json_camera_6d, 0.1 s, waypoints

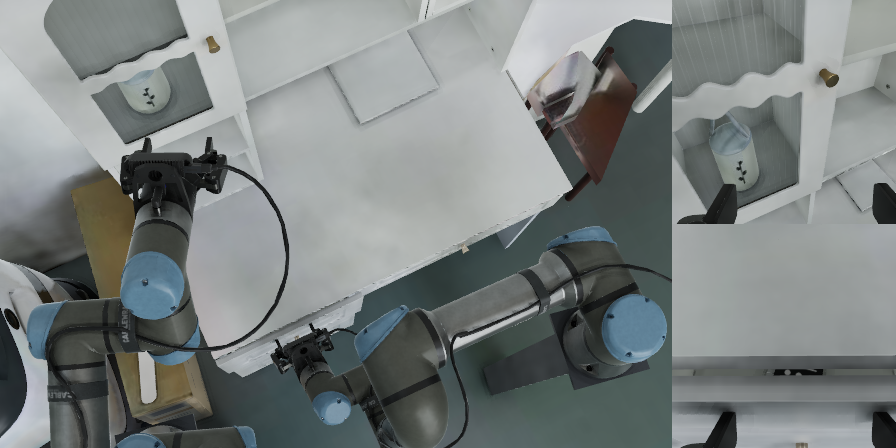R -103 274 2080, -31 -44 84, 90 -42 11, 87. L -236 -124 1259, -1 -69 72, 100 -1 1, 88. Camera 2037, 0 -25 -97
{"right": {"position": [-0.103, 0.274, 2.080], "rotation": [-0.306, -0.792, -0.528, 0.899, -0.423, 0.115], "gripper": 0.087}, "left": {"position": [-0.236, -0.124, 1.259], "rotation": [-0.002, -0.724, -0.689, 1.000, -0.009, 0.007], "gripper": 0.088}}

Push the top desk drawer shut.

{"right": {"position": [-0.107, 0.264, 2.083], "rotation": [-0.306, -0.791, -0.530, 0.899, -0.424, 0.114], "gripper": 0.088}, "left": {"position": [-0.236, -0.124, 1.260], "rotation": [-0.005, -0.724, -0.690, 1.000, -0.014, 0.008], "gripper": 0.087}}
